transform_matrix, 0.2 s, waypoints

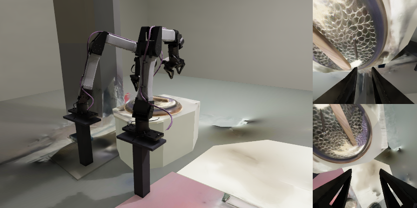R 414 -133 239, 40 16 -91, 90 -27 35, 60. L 311 65 143, 3 11 -99, -97 26 0, 30. Camera -694 -806 455, 77 56 -30, 59 -81 0
right matrix: 0.191 0.898 0.395 0.414 0.950 -0.270 0.156 -0.133 0.247 0.346 -0.905 0.239; gripper: 0.060
left matrix: -0.259 -0.966 0.028 0.311 -0.959 0.260 0.111 0.065 -0.114 0.002 -0.993 0.143; gripper: 0.030

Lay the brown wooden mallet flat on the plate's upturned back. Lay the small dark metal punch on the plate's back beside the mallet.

done
